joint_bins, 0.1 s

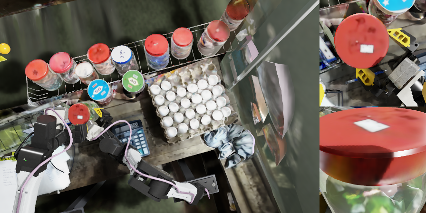R joints 46 130 61 57 13 -6, 423 66 82, 83 52 -19, 55 -82 15, 91. L joints -25 112 115 -71 6 -15, 399 103 230, 29 -26 -92, -23 -95 19, 94. Camera 350 -231 1235, 4 -1 -100, -24 -97 0

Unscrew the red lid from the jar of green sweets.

129 128 125 134 128 121 138 128 128 128 128 128 128 255
